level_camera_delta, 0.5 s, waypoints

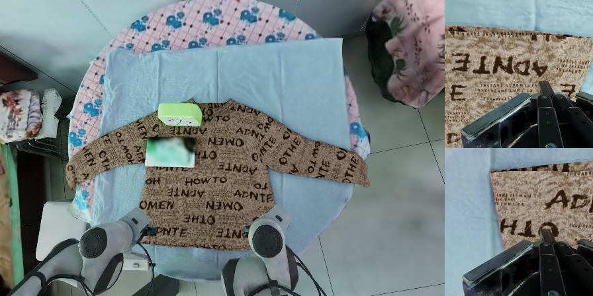R 31 1007 -85, 0 100 0, -100 0 -3, 0. L -382 1006 -96, 0 100 -1, -100 0 -2, 1. Camera 1087, -10 98 19, 99 11 0

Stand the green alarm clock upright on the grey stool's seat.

R500500500500500500501 L498464589514538486520
